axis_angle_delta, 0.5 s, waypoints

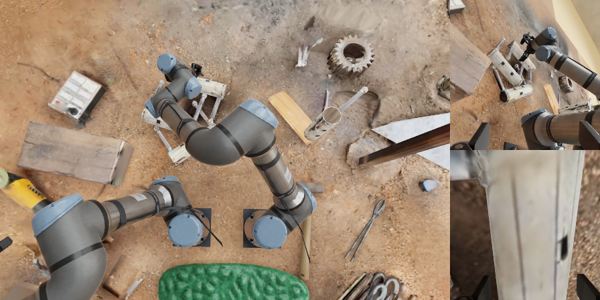R 671 146 39, 17 -32 -93, 93 -27 26, 87. L -14 602 478, 69 -56 -47, 4 -61 79, 88. Camera 80 3 1257, 21 1 -98, 2 -100 -1

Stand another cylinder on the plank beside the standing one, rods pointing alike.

right position: 0.2 -0.6 -1.6; rotation: -0.72 0.64 -0.26 0.3; gripper: 8.8
left position: 0.0 0.0 0.0; rotation: 0.05 -0.97 -0.25 0.1
